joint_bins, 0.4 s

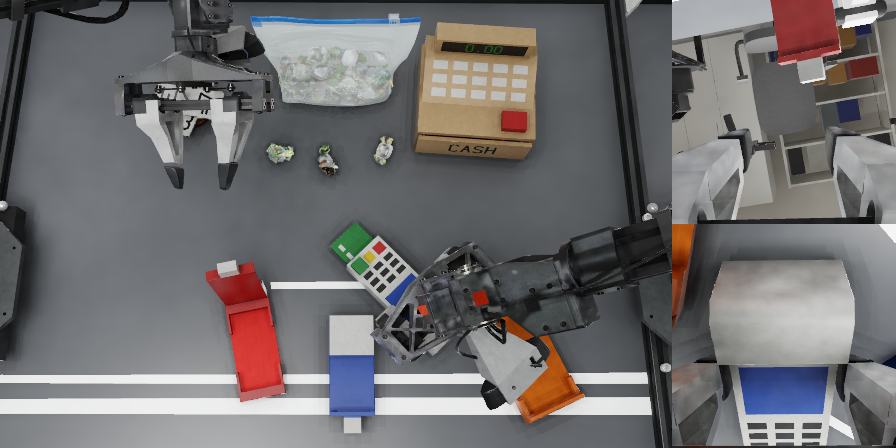R joints 7 16 33 -14 37 -115, -23 -107 16, 13 15 -98, -70 72 2, 55. L joints 39 22 7 -47 105 -36, 80 127 186, -89 -2 -45, -5 -99 15, 42. Camera -158 -16 826, 28 1 -96, 0 -100 -1

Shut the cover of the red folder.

128 128 128 128 128 128 56 124 130 156 102 106 112 164
